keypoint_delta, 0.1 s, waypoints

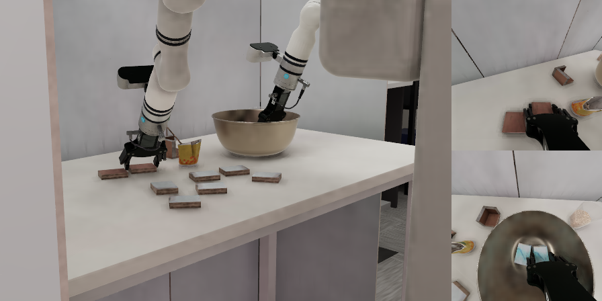R 99 281 1535, -32 91 25, 62 0 79, 47. L -184 305 1322, -26 71 65, 93 0 37, 61. Camera 326, 0 21 98, 100 0 0

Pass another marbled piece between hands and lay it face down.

R501508500503499503497500496 L498491497504499502496499499
